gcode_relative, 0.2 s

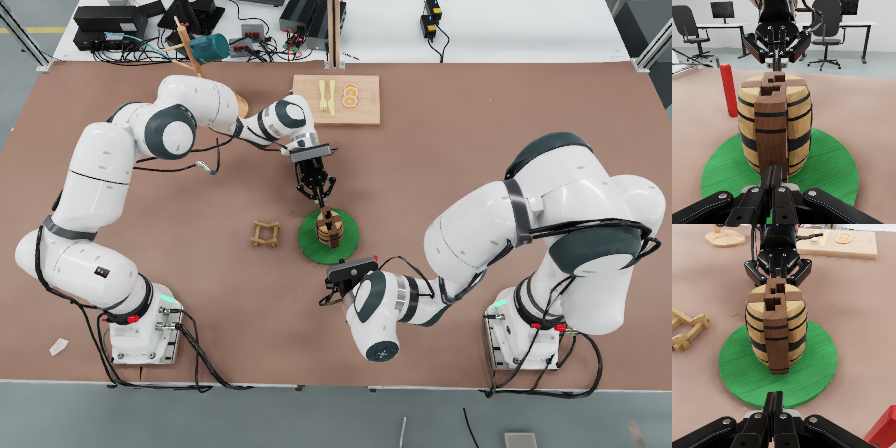R 108 -28 90, 76 24 -60, 29 -96 -1, 4. L 304 35 59, -89 -27 -36, -29 96 0, 4. Camera -281 -27 1123, 44 2 -90, 2 -100 -1

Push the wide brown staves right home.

T1 G91 G1 X2.6 Y1.0 Z-11.3 A0.5 B-2.0 C0.0 S1.8
T2 G91 G1 X-2.1 Y-0.9 Z0.0 A0.0 B0.0 C0.0 S4.2
